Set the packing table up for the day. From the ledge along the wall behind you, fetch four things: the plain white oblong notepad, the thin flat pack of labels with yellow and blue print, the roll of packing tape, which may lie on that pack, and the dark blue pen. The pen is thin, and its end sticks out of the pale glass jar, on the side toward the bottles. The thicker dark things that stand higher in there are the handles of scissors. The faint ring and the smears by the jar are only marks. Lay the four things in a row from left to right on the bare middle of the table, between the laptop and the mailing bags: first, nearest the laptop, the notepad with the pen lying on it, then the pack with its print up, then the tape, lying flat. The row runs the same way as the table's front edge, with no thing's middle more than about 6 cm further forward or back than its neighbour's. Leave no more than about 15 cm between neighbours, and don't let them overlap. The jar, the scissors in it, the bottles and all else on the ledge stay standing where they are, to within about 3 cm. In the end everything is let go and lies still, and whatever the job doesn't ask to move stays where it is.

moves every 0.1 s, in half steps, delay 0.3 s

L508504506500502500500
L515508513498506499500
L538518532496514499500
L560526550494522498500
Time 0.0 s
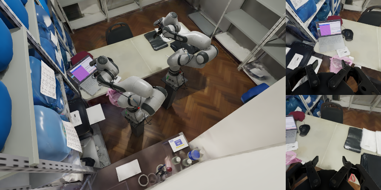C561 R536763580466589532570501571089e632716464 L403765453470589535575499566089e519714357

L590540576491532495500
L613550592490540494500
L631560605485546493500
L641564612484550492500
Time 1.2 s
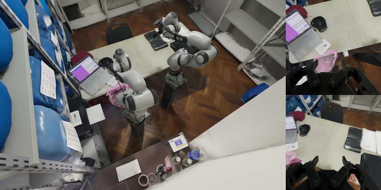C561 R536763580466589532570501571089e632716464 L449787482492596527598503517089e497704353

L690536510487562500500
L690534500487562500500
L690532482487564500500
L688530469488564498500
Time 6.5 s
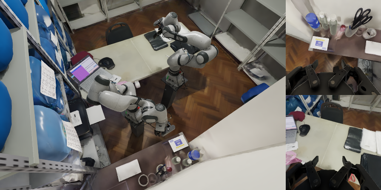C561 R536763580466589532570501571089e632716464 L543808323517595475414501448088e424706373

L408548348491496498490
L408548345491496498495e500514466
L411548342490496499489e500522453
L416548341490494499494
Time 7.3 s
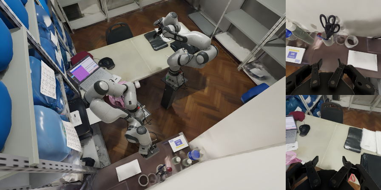C561 R536763580466589532570501571089e632716464 L516821283521592467413502450062e420711370

L442546355494492492492
L451546362495492491500
L469540391495492491495
L485534415496492492500
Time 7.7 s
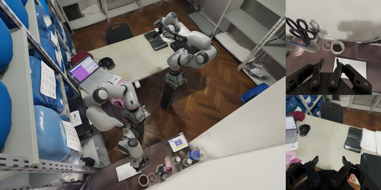C561 R536763580466589532570501571089e632716464 L499828257520590462413498451052e418718361

L497528432496492492500
L499522436498494493500
L506516453497494495500
L513510469498494496500
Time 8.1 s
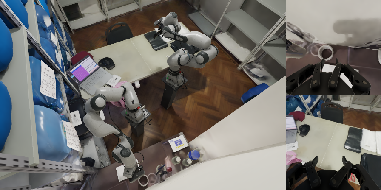C561 R536763580466589532570501571089e632716464 L490834242521589460413499451046e414728355

L520508483500494497500
L521506491500494497500
L519504493500494497500
L518504494500494497500
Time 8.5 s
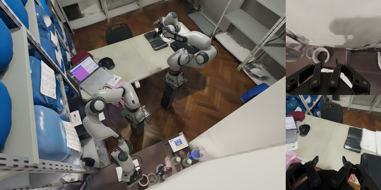C561 R536763580466589532570501571089e632716464 L487835236523588458413500451046e413733352

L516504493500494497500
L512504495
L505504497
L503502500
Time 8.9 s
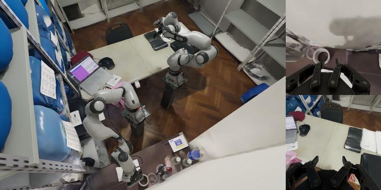C561 R536763580466589532570501571089e632716464 L489836236524588458413500450046e413734352

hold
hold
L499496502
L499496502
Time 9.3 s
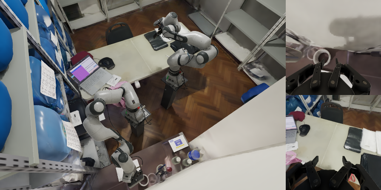C561 R536763580466589532570501571089e632716464 L490836235525587459414500448046e413736351

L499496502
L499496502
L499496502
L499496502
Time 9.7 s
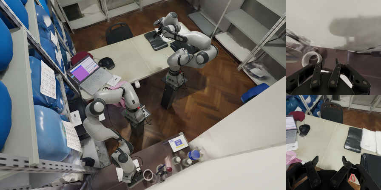C561 R536763580466589532570501571089e632716464 L490836235526588459414501448046e413736351

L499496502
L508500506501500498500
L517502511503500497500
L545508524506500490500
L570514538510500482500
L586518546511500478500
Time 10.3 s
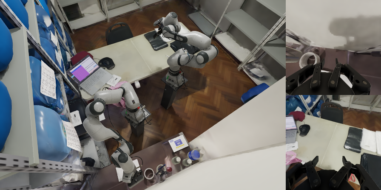C561 R536763580466589532570501571089e632716464 L490836235526588459414501449046e413736350

L591522550512502476500
L575520542511504478500
L557518532508504481500
L535512521506504487500
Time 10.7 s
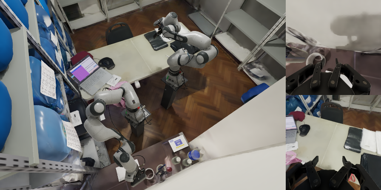C561 R536763580466589532570501571089e632716464 L498837239531587462415508447046e413737349

L520510514505504491500
L512518510504504493500
L511526509502504494500
L509540508502504494500
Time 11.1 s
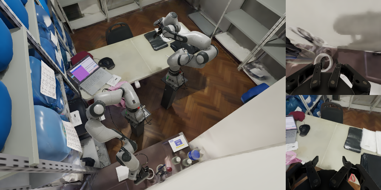C561 R536763580466589532570501571089e632716464 L506839242537586465416515447046e413739348

L510552506501504496500
L510558503
L510560498
L509554495
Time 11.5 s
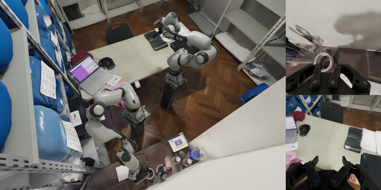C561 R536763580466589532570501571089e632716464 L506842244538586466416517448046e413741347

L509546492
L509532492
L509520492
L508512494
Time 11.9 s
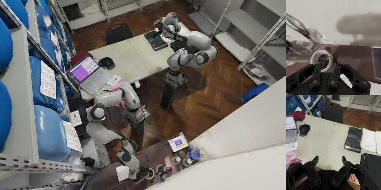C561 R536763580466589532570501571089e632716464 L506849245538586467416517448046e413744345

L508510494
L507508495500504497460
L505508497500504497460
L505506497500502497460
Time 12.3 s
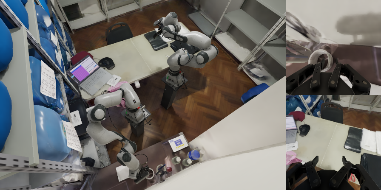C561 R536763580466589532570501571089e632716464 L506851244539586467416517448046e414746344

L503504497500502500467
L500502500500500500477
L499502502502500501485
L500502503502500501485
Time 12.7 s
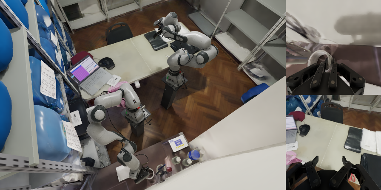C561 R536763580466589532570501571089e632716464 L507852244539585465416518449019e413747344

L500502503502500501485
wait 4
L496494507
L494488510
L488468521
L481448531
L477432540
L470422545
L468434544
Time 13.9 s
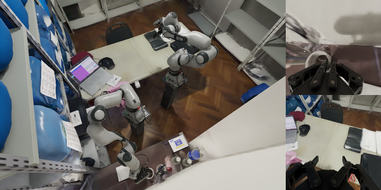C561 R536763580466589532570501571089e632716464 L507851244539585465416518449014e413747344

L472448539
L480466533500496506490
L485478527502496504490
L489484522502496504490
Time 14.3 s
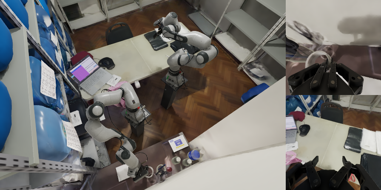C561 R536763580466589532570501571089e632716464 L505843246540585465415520451014e411743349

L490486518
L490484515
L490484515
L488486514
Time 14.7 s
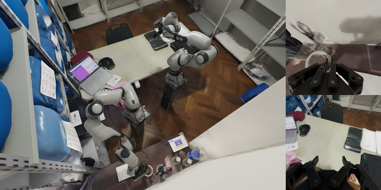C561 R536763580466589532570501571089e632716464 L505842248539585465415519451014e410741351

L491490511
L494496508
hold
hold
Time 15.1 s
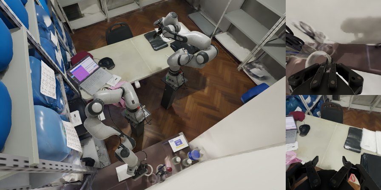C561 R536763580466589532570501571089e632716464 L504840250539585466415519450014e410739352

L503502497
L504500495
L504500495
L504500495
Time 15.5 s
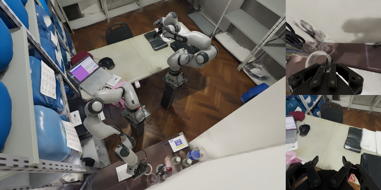C561 R536763580466589532570501571089e632716464 L503840251538586466415518450014e410737354

L504500495
L504500495
L504500495
L504500495
L500500506
L497498516
L489494548
L480488580
L481482625502496507490
L485478662503492515490
L517480689510484535490
L545488705518478554490
L566496711522476568490
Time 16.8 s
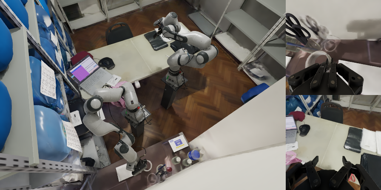C561 R536763580466589532570501571089e632716464 L503838260539586468416519449014e408734359

L572502709522474576490
L564504704515474578490
L556504698510474576490
L547502690503474571490
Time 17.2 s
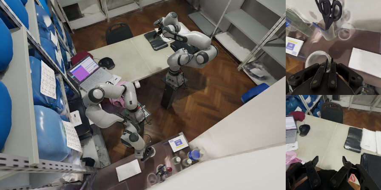C561 R536763580466589532570501571089e632716464 L513834288526595480422509438014e413721366

L542498687499474564490
L535494683494474557490
L533492682490474552490
L526490681487472547490
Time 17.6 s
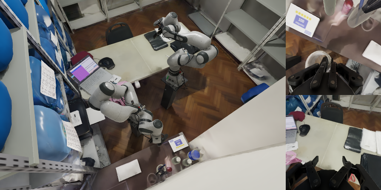C561 R536763580466589532570501571089e632716464 L526833321495599490435489425014e433705361

L523490681485470540490
L516490680481468531490
L509490680479468525490
L499494679479466519490
